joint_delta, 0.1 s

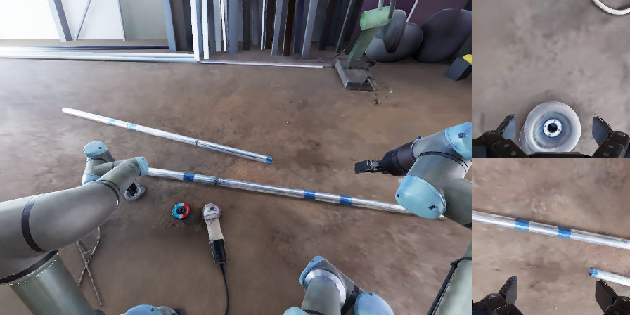R joints 44 -128 111 -95 -71 -40, 367 -392 430, 47 -1 -88, 3 100 1, 87. L joints 103 -65 100 -126 -91 31, 554 592 73, 0 0 -100, 29 96 0, 88. Camera -41 66 971, 67 -3 -74, -4 -100 0

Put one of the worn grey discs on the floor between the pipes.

L501515507479500501500
